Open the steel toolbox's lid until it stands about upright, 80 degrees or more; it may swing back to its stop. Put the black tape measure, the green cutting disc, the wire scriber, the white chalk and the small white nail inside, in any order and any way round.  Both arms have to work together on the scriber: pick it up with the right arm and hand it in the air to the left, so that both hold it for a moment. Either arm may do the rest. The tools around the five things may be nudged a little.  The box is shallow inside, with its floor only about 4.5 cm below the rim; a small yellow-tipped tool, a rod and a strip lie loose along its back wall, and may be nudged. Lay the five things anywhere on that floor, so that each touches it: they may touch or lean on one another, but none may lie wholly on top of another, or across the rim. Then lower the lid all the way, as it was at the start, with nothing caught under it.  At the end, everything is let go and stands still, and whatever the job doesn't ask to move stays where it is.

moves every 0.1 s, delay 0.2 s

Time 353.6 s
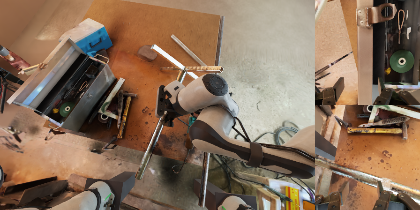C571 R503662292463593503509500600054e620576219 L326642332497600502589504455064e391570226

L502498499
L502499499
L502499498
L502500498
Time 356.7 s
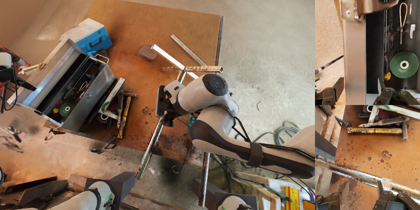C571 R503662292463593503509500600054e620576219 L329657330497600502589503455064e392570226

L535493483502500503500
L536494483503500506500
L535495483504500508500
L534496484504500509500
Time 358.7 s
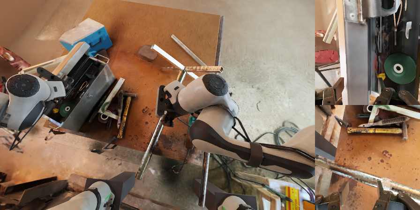C571 R503662292463593503509500600054e620576219 L355657318446580527571560463064e411560192

L507506495507499511500
L506504496508499511500
L504501498508499511500
L502499498508499512500
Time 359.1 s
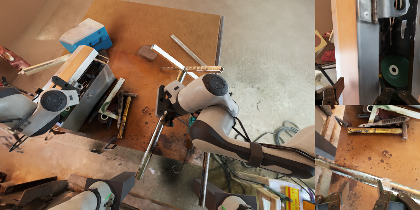C571 R503662292463593503509500600054e620576219 L360663315437571531563570467064e414560192

L501497499508498513500
L499497500508498514500
L499498501508498514500
L497500503507498513500
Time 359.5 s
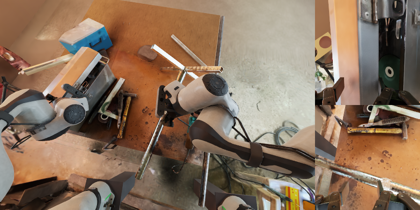C571 R503662292463593503509500600054e620576219 L364667313430562537554579471064e415560192

L496502504507497512500
L497502505506497511500
L500505505506497510500
L512499501504498506500
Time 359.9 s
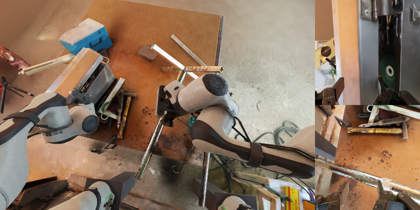C571 R503662292463593503509500600054e620576219 L365669311423549541543587477064e417560194

L524492496503498503500
L531478493501499499500
L533465488499498496500
L532449485497498493500
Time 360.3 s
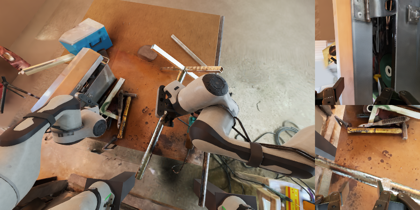C571 R503662292463593503509500600054e620576219 L369670310420544542538590479064e418560194

L531437483496499491500
L522447487497500492500
L513464491499501494500
L505484494499501496500
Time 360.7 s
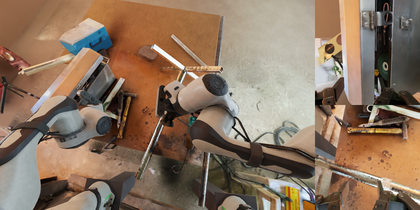C571 R503662292463593503509500600054e620576219 L379660306422549538544587477064e421561183

L502498497498500496500
L502503500497499495500
L503502502498500495500
L503499504498500496500
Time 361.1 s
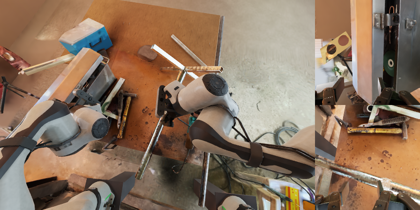C571 R503662292463593503509500600054e620576219 L380653304422549539544587478064e423563174

L502497505
L502496505
L501496504
L501499502
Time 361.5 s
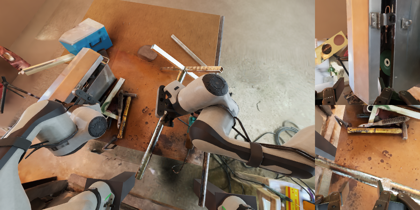C571 R503662292463593503509500600054e620576219 L381654304424553538547585476064e422562173

L500501501
hold
hold
hold
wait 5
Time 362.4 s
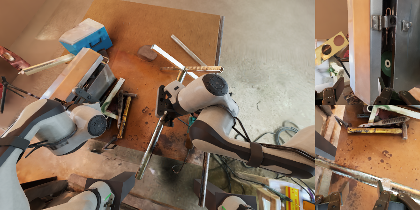C571 R503662292463593503509500600054e620576219 L381653304425553539548585476064e422562174

hold
L499498500
L499498500
hold
hold
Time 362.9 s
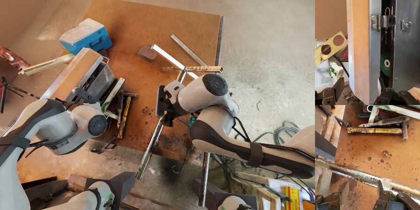C571 R503662292463593503509500600054e620576219 L381653305425553538548585476064e422562174

hold
hold
hold
hold
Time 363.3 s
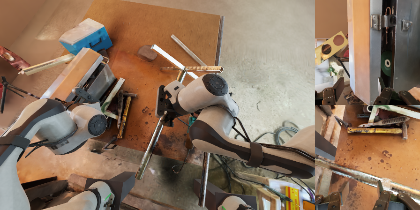C571 R503662292463593503509500600054e620576219 L381653305424553538548585476064e422562174

done
